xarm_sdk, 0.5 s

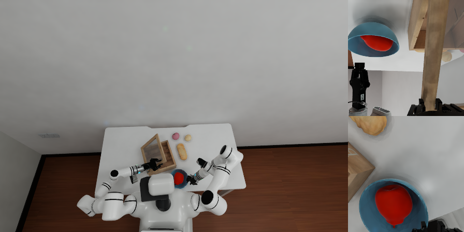R 186 -181 105, -6 31 -95, -48 -84 -24, 23. L 302 34 229, 35 -86 -36, 93 36 4, 24. Camera -99 -24 1523, 52 -3 -85, -2 -100 2
right.set_servo_cartesian([186.4, -180.5, 104.8, -165.6, 11.6, -26.8])
right.set_gripper_position(314)
left.set_servo_cartesian([302.0, 33.9, 229.2, 173.8, 68.8, 105.6])
left.set_gripper_position(335)

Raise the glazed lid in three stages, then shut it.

right.set_servo_cartesian([186.3, -180.7, 104.7, -165.6, 11.6, -26.7])
right.set_gripper_position(318)
left.set_servo_cartesian([302.1, 33.8, 229.1, 174.0, 68.7, 105.7])
left.set_gripper_position(0)
